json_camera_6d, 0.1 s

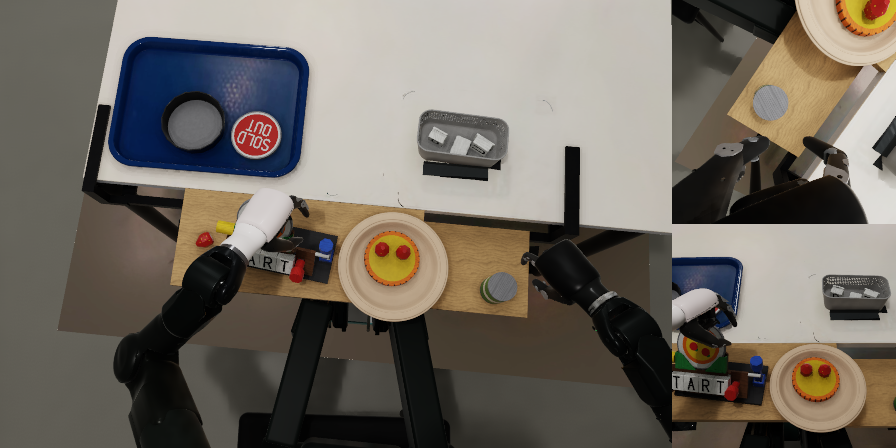R 360 92 1105, -20 14 97, -49 -87 2, 32, tips 0 99 183, 1 145 181, -8 100 123, -30 101 120, -51 110 120. L -60 9 1080, 60 23 77, 23 -97 11, 39, tips 12 105 185, 12 158 185, 14 106 127, 37 110 123, 59 116 121. Camera 1233, 0 -22 -98
{"right": {"position": [0.360, 0.092, 1.105], "rotation": [-0.848, 0.470, -0.245, -0.490, -0.872, 0.020], "gripper": 0.032, "thumb": [0.000, 0.099, 0.183], "index": [0.001, 0.145, 0.181], "middle": [-0.008, 0.100, 0.123], "ring": [-0.030, 0.101, 0.120], "little": [-0.051, 0.110, 0.120]}, "left": {"position": [-0.060, 0.009, 1.080], "rotation": [-0.769, -0.110, 0.629, 0.230, -0.967, 0.112], "gripper": 0.039, "thumb": [0.012, 0.105, 0.185], "index": [0.012, 0.158, 0.185], "middle": [0.014, 0.106, 0.127], "ring": [0.037, 0.110, 0.123], "little": [0.059, 0.116, 0.121]}}

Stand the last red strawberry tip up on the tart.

{"right": {"position": [0.360, 0.092, 1.105], "rotation": [-0.848, 0.470, -0.245, -0.489, -0.872, 0.021], "gripper": 0.036, "thumb": [0.000, 0.099, 0.183], "index": [0.001, 0.144, 0.180], "middle": [-0.008, 0.100, 0.123], "ring": [-0.030, 0.101, 0.120], "little": [-0.051, 0.110, 0.120]}, "left": {"position": [-0.083, 0.008, 1.077], "rotation": [-0.768, -0.062, 0.637, 0.163, -0.982, 0.100], "gripper": 0.046, "thumb": [0.012, 0.105, 0.185], "index": [0.012, 0.157, 0.185], "middle": [0.014, 0.106, 0.127], "ring": [0.037, 0.110, 0.123], "little": [0.059, 0.116, 0.121]}}
